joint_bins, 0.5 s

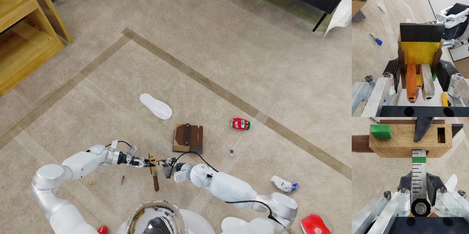R joints -24 41 -44 109 -7 -18 -21, 409 20 249, 39 64 -66, 80 12 58, 18. L joints -6 -47 90 -64 -101 7 66, 398 66 252, -13 -96 -26, -55 -15 82, 44. Camera 80 -30 1531, 43 -2 -90, -1 -100 2

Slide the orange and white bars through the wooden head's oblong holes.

128 130 127 128 127 126 128 0 128 129 128 128 128 128 128 0
